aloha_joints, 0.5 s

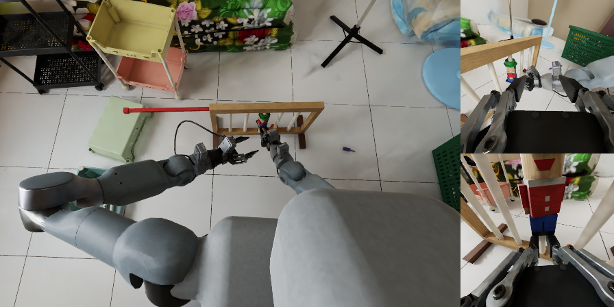R joints -52 69 -24 70 30 6 15, 530 -7 109, 83 38 -41, 42 -91 -1, 15. L joints 19 -22 68 -110 -61 -18 6, 371 48 307, 46 -82 -33, -81 -54 22, 65. Camera 75 114 1201, 28 1 -96, 6 -100 0
[0.338, -0.381, 1.179, -1.921, -1.062, -0.322, 0.101, 0.64, -0.902, 1.211, -0.417, 1.223, 0.525, 0.100, 0.261, 0.15]

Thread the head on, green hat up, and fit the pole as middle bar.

[0.338, -0.381, 1.179, -1.921, -1.062, -0.322, 0.101, 0.64, -0.892, 1.235, -0.423, 1.167, 0.510, 0.144, 0.256, 0.00]
